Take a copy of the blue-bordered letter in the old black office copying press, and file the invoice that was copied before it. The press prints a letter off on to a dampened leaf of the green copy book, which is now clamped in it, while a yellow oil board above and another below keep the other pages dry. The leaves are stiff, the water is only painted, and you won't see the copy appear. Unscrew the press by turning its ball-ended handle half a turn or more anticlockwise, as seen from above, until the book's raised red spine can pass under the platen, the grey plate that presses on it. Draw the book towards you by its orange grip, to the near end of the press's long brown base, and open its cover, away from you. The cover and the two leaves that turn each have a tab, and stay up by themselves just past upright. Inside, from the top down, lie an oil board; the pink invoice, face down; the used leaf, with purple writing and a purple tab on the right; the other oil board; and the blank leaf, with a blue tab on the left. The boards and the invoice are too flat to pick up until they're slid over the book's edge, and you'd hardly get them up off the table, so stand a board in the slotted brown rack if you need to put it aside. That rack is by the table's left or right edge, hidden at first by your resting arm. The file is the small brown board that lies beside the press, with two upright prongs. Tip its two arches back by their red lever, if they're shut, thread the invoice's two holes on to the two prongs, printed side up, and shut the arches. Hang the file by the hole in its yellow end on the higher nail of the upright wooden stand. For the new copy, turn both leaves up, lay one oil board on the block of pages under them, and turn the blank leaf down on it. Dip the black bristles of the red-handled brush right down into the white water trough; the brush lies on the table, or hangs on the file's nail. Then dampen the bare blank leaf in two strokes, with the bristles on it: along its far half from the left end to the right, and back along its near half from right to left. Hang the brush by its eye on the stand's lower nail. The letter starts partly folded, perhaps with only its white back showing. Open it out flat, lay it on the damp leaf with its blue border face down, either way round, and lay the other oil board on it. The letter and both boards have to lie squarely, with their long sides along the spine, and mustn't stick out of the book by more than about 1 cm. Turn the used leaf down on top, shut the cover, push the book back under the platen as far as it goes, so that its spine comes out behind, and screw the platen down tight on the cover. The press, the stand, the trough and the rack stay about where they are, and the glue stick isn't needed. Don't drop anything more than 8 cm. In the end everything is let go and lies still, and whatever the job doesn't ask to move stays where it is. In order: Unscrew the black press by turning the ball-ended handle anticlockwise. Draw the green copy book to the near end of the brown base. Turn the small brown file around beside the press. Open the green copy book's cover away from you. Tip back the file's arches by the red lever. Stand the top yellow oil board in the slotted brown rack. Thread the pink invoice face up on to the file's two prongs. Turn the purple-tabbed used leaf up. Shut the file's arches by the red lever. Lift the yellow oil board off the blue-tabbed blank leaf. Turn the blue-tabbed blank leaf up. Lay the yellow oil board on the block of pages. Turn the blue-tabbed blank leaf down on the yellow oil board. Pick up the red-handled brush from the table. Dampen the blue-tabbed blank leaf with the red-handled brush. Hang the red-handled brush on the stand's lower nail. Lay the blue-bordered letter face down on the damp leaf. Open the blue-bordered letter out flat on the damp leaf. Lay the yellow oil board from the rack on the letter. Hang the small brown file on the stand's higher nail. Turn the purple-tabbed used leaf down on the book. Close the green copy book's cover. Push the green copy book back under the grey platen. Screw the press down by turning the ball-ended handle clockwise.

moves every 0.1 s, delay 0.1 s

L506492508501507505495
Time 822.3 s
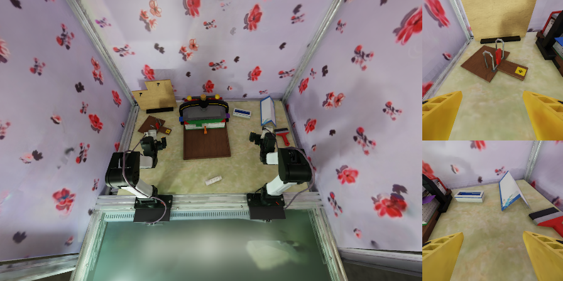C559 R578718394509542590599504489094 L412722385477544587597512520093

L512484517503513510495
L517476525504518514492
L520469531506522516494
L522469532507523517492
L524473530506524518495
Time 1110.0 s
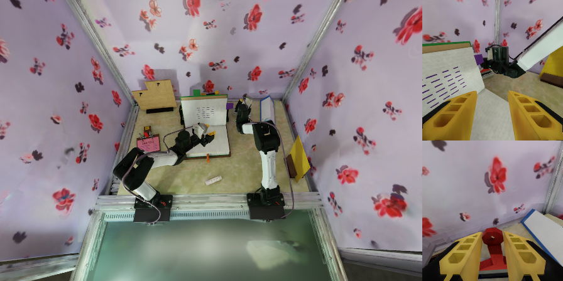C559 R556703450527509596595512472031 L504685377575503566567500425046

R500514500497501499490
R501514500497501499490
R501514500497501499490
R501514500497501499490
R501514500497501499490
R501514500497501499490
R501514500497501499490
R501514500497501499490
R501511500
R501506500
R501502500
R501502500
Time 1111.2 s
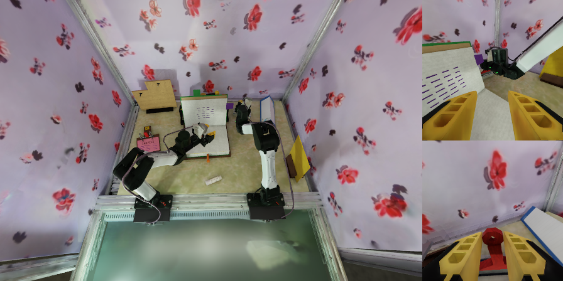C559 R556706450527511596595511472031 L504685377575503566567500425046

R501502500
hold
R501502500
R501502500
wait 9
R500488499502500501490
R500474499505500501490
R500464498506500502490
R501453497508500502490
R501441496511500503490
R502429494513500503490
R500433492511492503490
R499443490508484502490
R493454482505476501490
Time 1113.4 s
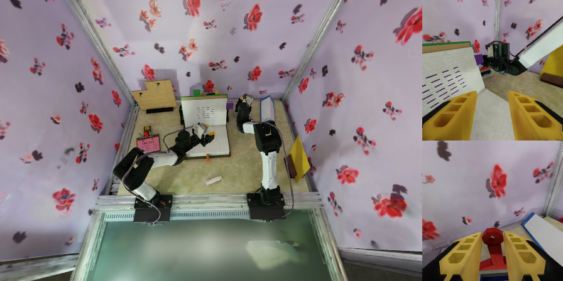C559 R556696449524507597596513475031 L504685377575503566567500425046

R492464476502472499490
R485467469502470499490 L501499501500508500500
R476464464503468499490 L503499502500516499500
R469463459504467499490 L504498502500522499500
R467464455505467500490 L504491503502525498500
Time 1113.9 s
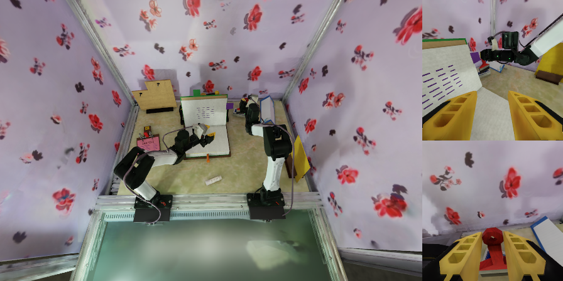C559 R554692440495511599599514503031 L504688377579506560561499420046

R467467453505468500490 L507482500504528496500
R467470451505468500490 L507481496504530496500
R474472462505476500490 L506485494503524497500
R474473461506476500490 L504487493503523498500
R474473458506475500490 L502488493503524498500
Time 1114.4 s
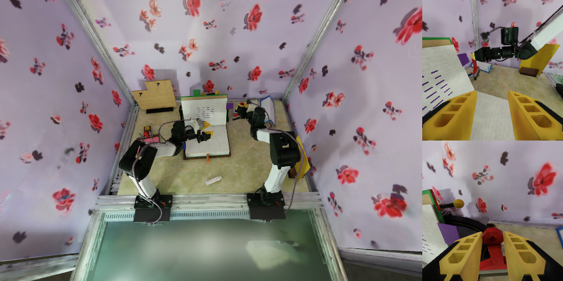C559 R544688426463512592592515535031 L503687378593503536536496407046

R479476463505479500490 L501489497503520498500
R478473461506477501490 L498491498502521498500
R475472457506475501490 L497492496502523498500
R480476462505480501490 L498491497502519498500
R478475459505478501490 L495491496502520498500
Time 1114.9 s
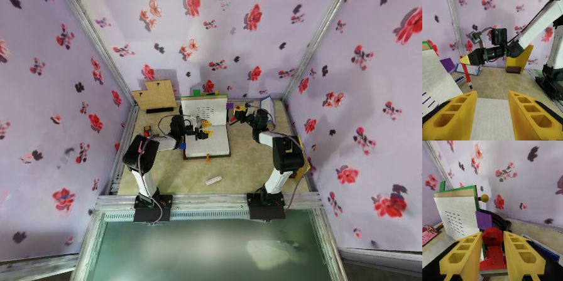C559 R536685414441512580581517557031 L503685377599500513513496401046

R475475456505475502490 L494491495502523498500
R480479462505479501490 L494491497502518499500
R478478459505477501490 L495492498502512499500
R476477455505475501490 L497493497502507500500
R473475448505472502490 L499494500501504500500
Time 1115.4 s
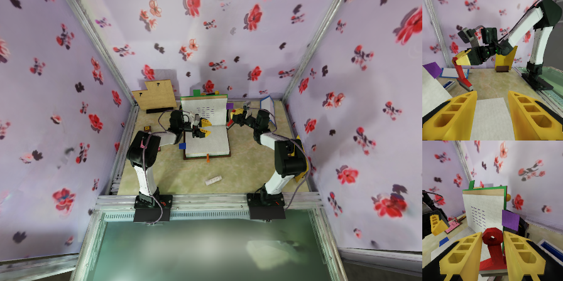C559 R529681404424510565565517574031 L501685376600498493493497400046

R471473444505470502490 L499494503
R471475444504470502490 L499495503
R472479446503471502490 L499495504
R476481452503475502490 L499495504
R482482458503479501490 L499495504
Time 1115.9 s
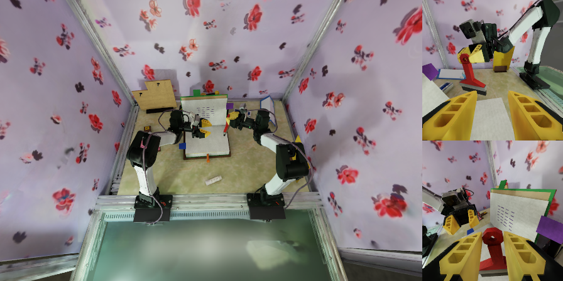C559 R521676390408506539540518590031 L501684375600498491491497400046

R486482463504482501490 L499495505
R488481467504485501490 L499495505
R490481471505487502490 L499495505
R491482474505489502490 L499495505
R493482475505490502490 L499495505
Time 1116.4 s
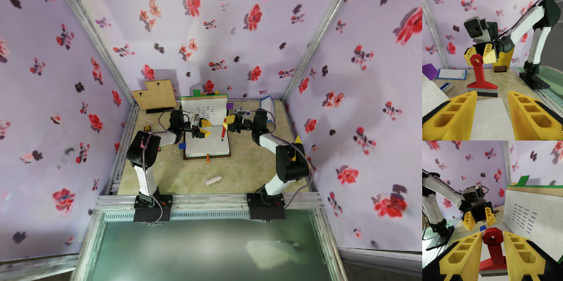C559 R516676382403506524525519595031 L501684375600498490490497401046

R493481476505491501490 L499497504
R494481476505491501490 L498500503
R494482477505491501490 L499501502
R496483480504493501490
R497484483504494501490
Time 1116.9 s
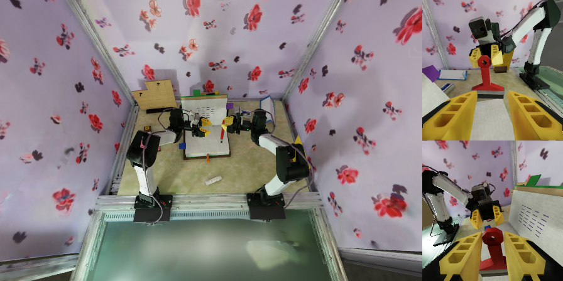C559 R514675378402505518519519596031 L501683376599498490490497401046

R498484485504495501490
R499484485505495502490
R499483486505495502490
R499483486505496502490
R499483486505496501490
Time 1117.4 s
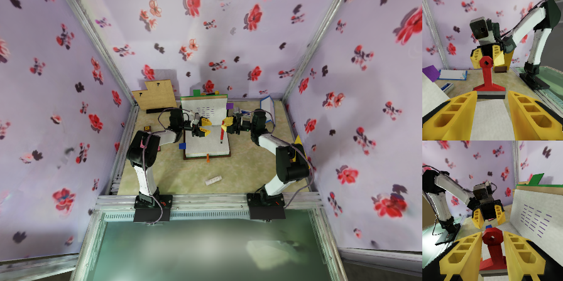C559 R514675378402506517518519597031 L501683376599498490490497401046

R499483487505496501490
R499483487505496502490
R499483487505496502490
R499483487505496502490
R499483487505496501490
R499483487505496501490
R499483487505496502490
R499483487505496502490
R499483487505496502490
R499483487505496501490
R499483487505496501490
R499483487505496502490
R499483487505496502490
R499483487505496502490
R499483487505496502490
R499483487505496502490
R499483487505496502490
R499483487505496502490
R499483487505496502490
R499485488505496501490
R499489491503497501490
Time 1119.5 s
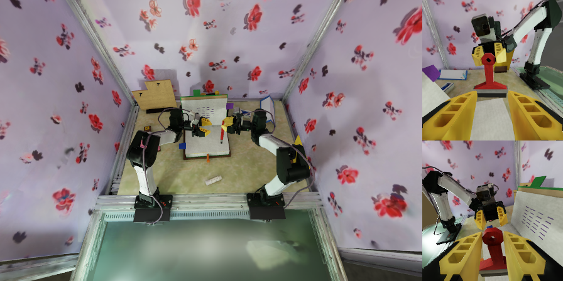C559 R514673376401504515516517597031 L501683376600498490490497401046

R499496495
hold
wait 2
L513499498501499499500
L526498497501498499500
L533498497
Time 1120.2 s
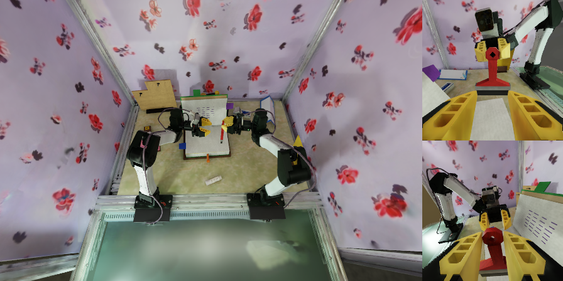C559 R514671374401503513514515598031 L502683376600498490490497401046

L537496496
L534496498500496500500
L529497501499495500500
L522498502498495500500
L520500503498495500500
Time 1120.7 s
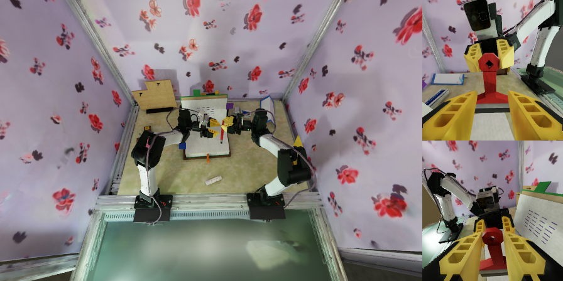C559 R514671374401503513513516598031 L513682374599498489489499401046

L518501502498496501500
L518500501498496501500
L516500500498497500500
L515501500498497500500
L511501501498497500500
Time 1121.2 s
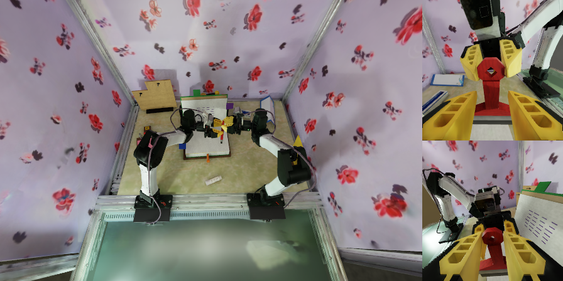C559 R514671374401503513513516598031 L518682374600498491491498400046

L509499501
L507498501
L506498500
L506499500499498500460
L506499500499498500460
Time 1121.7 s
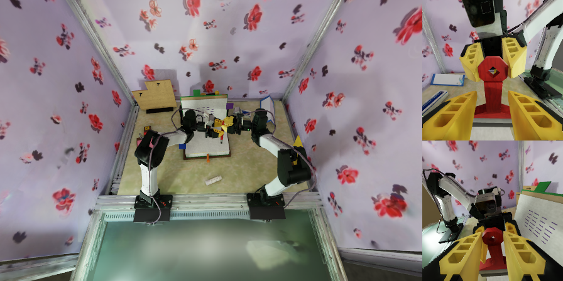C559 R514671374401503513513516598031 L519683375600498492491498400036

L506499499499498500474
L506499500499498500481
L506499500499498500481
L506499500499498500481
L503499501
L500500502499499500490
L499500502
L499500502
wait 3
R500501499500500500526
R500501499500500500526
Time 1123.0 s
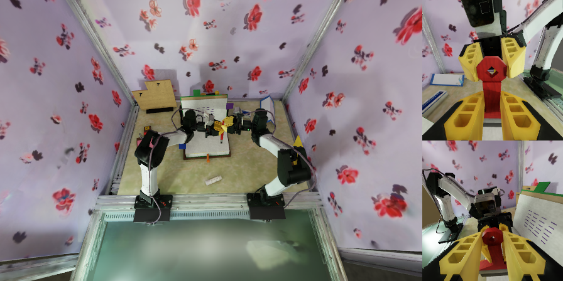C559 R514671374401503513514515598032 L519683374600498491491497400020

R500501500500500500522
hold
R500503502 L500497500
R500503502 L500497501
R500503502 L500497500
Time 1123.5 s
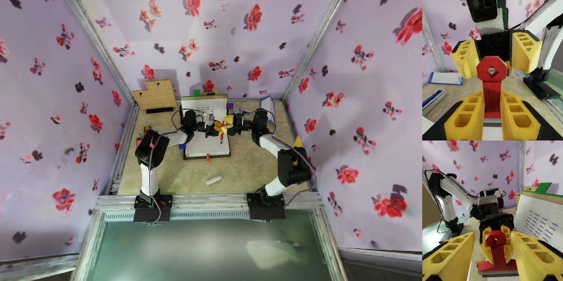C559 R514670374401503513513515598056 L519683375600499491491496400020

R500503502 L499497500
R515505498498500500500 L499497500
R529506495496499499500 L499497500
R533506492495498499500 L500497500
R535497494498499500500 L486500505501498501490
R531494493500498500500 L473503511501495502490
R530492494500498501500 L461506514501493503490
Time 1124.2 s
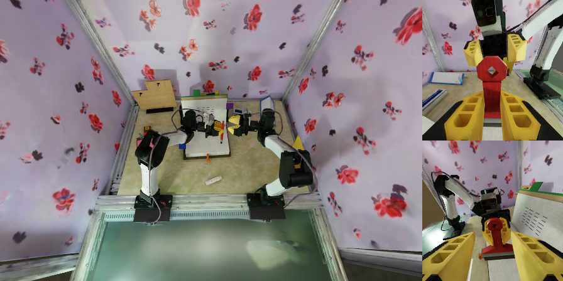C559 R522670373401503513514516598056 L519683375600499491491495400020

R528503502497503500500 L453507513502492503490
R524512510495508500500 L452503507503493503490
R521521515492512499500 L455497502505495502490
R521527519490515500493 L456494500506496501490
R523528524490518500493 L456495499506497501490
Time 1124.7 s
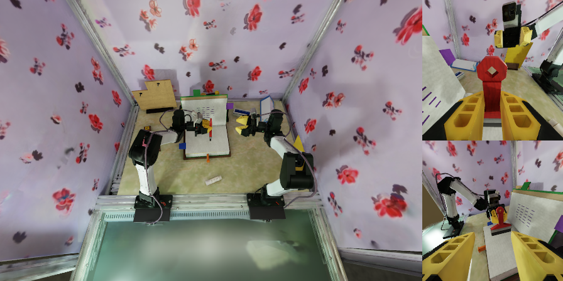C559 R533671374402503518519518597055 L501690385600505508508491401020

R525529529490520500500 L456497499506497501490
R527529532490521500500 L456497498505498501490
R528529532490521500500 L457496498505498501490
R529528531490521501500 L457495497505498501490
R530528530490522501493 L459500496505497501490
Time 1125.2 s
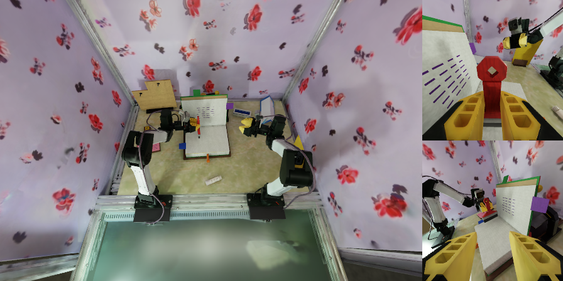C559 R540679381407505536536528589050 L483693391598507520520492402020

R532529530490522501493 L460505495506496502490
R531527528490521501500 L465507495505497502490
R534530530490523502495 L479502491505500502490
R536533530489525502500 L491496489505503501490
R531529525491521502500 L499494486504505500490
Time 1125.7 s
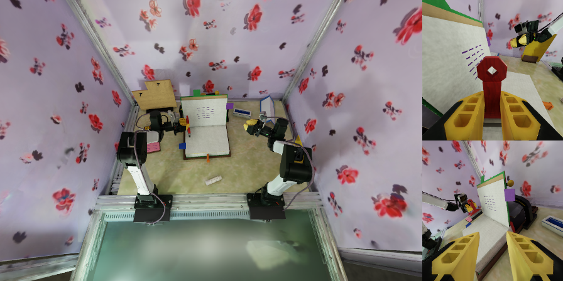C559 R549688389417509555554537576040 L469698395595510531531494405020

R533529525491522502500 L501493485504505499490
R536530525492524502500 L502492486504505499490
R532527521493520502500 L502491486504505499490
R535530521492522502493 L502490487504505499490
R538530522492524502493 L502490487504505499490
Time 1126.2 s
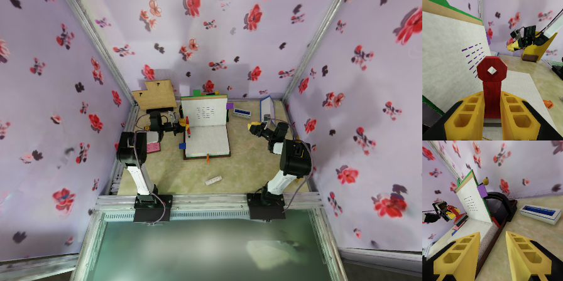C559 R558697396430514570567547558037 L469698394595511531531495405020

R534527518493521502500 L502490487504505499490
R537530517492522502500 L502490487504505499490
R541531517492524502500 L502490487504505499490
R536527515494521501500 L501491488504504499490
R539529514493522502500 L501492491503503499490
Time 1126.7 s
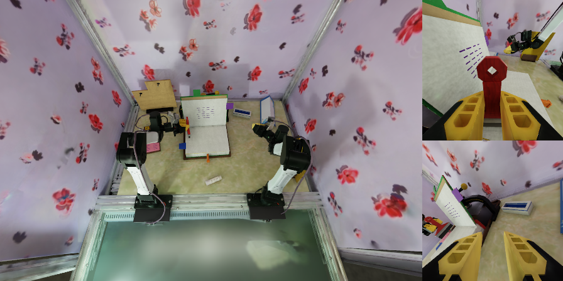C559 R568706402446519582576553538032 L469697393595510529530496405020

R542530514493524502500 L500496495
R539526512494521502500 L500498497
R543527512494522502500 L500498498
R544525512495522502500 L500498498
R544525512495521502500 L500498499
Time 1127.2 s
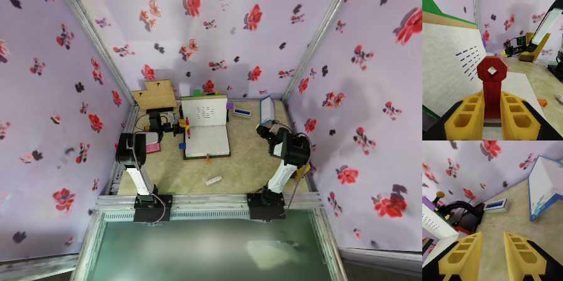C559 R578715406463525590580558516032 L469696392596509528528496404020

R541520513497519502500 L500498499
R538513514499517501500 L500498499
R535507514500515500500 L500498499
R532505513501513500500 L500498499
R529505511501511500500 L500498499
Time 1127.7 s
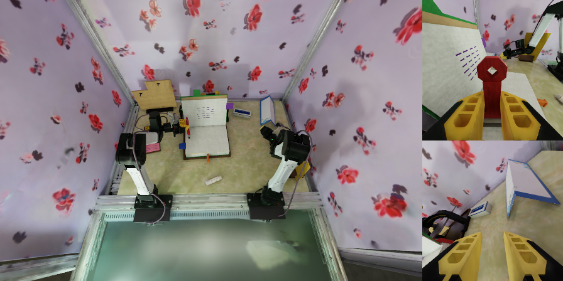C559 R588722408477530593578562499032 L469696391596509527528496404020

R526506510500510500500 L500498499
R524506509500509500500 L500498500
R523506510500509499500 L500497500
R523508509500509499500 L500497500
R522508508500509499500 L500498500
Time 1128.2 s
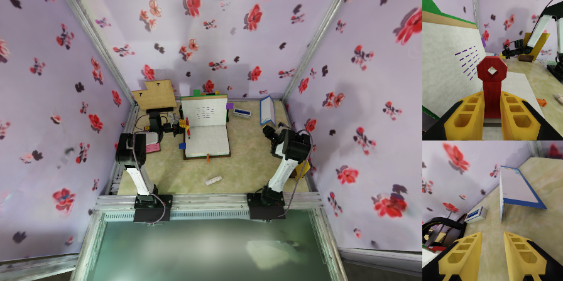C559 R593723410482530594577563494032 L469696391596509527528496404020

R520506507500508499500 L500498500
R518503507501506499500 L500498501
R516502507501506498500 L500498501
R516503506501505498500 L500498501
R515503506501505498500 L500498501
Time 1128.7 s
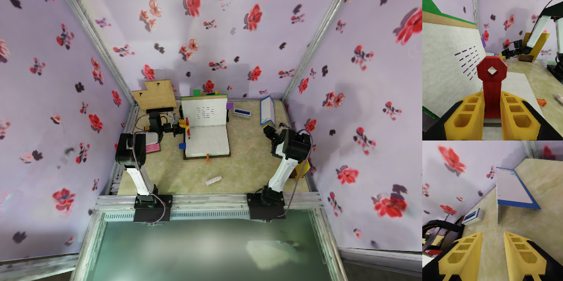C559 R594724410485531594577564492032 L469696391596509527528496404020

R514503506501505498500 L500498501
R514503506501505498500 L500498501
R514503506501505498500
R514503506501505498500
R514503506501505498500
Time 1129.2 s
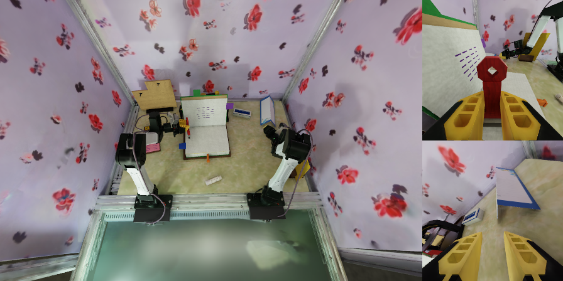C559 R595724410485531594577564491032 L469696391596509527528497404020

R512502505501504498500
R508501503501503499500
R504500502
R502500501
hold
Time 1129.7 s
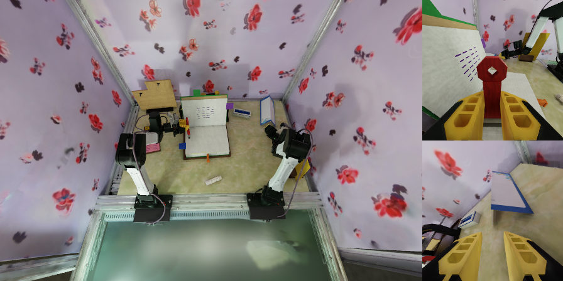C559 R598725411489530595577563489032 L469696391596508527528498404020

hold
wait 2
R496500507 L498514499500502500490
R490500513501500500500 L497529497501503499490
R489500512 L497530498501503499490
R489501512 L496539498
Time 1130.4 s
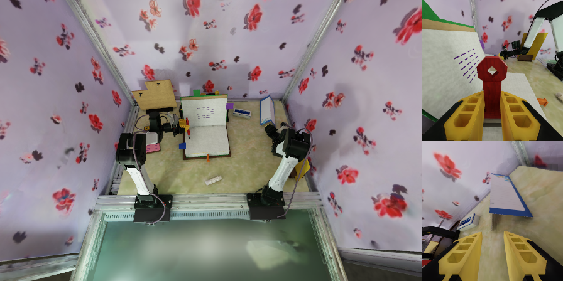C559 R598724414490529595577563488032 L469697391596507525525500403020

R491501513501500501500 L495540499
R493507514498501501500 L495531499
R492514513495501502500 L496524500
R492514510495500502500 L511516503
R493514509495500502500 L526514506497499501490
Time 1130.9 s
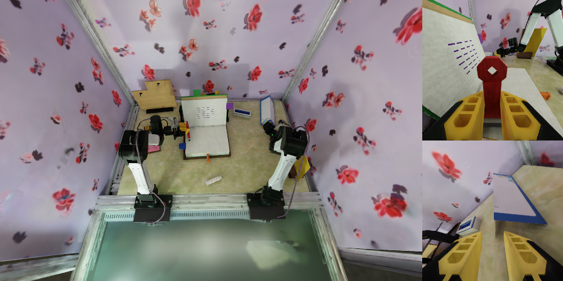C559 R596725419491528596577563489032 L469703390597506524524502403020

R494514507494499502500 L538514510496498501490
R494513505494499501500 L536514511495497501490
R493513505495499501500 L536512515495495500490
R492514506495499501500 L535511518496493500490
R491515507495499502500 L540510519496493500490
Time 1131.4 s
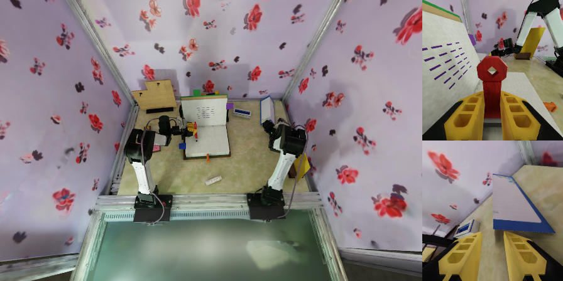C559 R597726423492528596577563488032 L481703390598506521521502402020

R492513504495499502500 L545510517496494500490
R492511501495499501500 L546511517496493500490
R493511499495499501500 L542513517496493500490
R493511499495499501500 L541517517495492501490
R493511499495499501500 L541520517494492502490
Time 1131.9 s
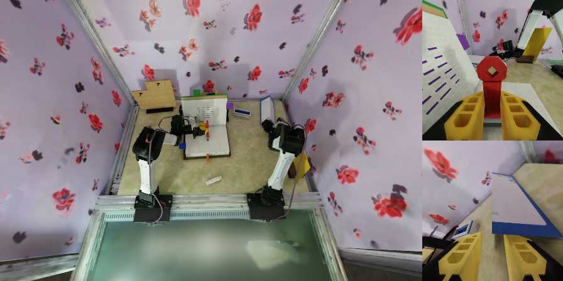C559 R596727425492528596577563488032 L499703391598506520520501402020

R493511498495498502500 L540521516493492503490
R492511498495498502500 L542521516493493503490
R492511498495498502500 L543522515492493503490
R492511498495498501500 L541524515492493503490
R492511498495498501468 L542525514492493504490
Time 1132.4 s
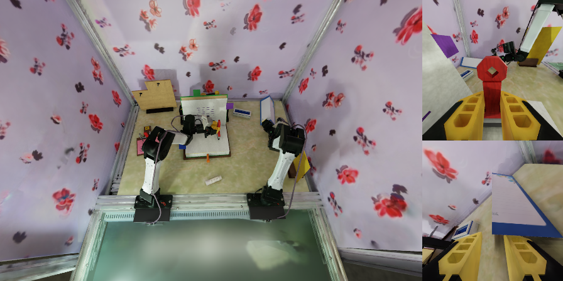C559 R596727425492528596577563488032 L517703392598505520520501402020

R492511498495498501468 L543525514493493504490
R492511498495498502489 L541525515493493504490
R492511498495498502500 L528523513494493504490
R493510498495498502500 L514521512494493504490
R498506498497499501500 L502512500493493504490
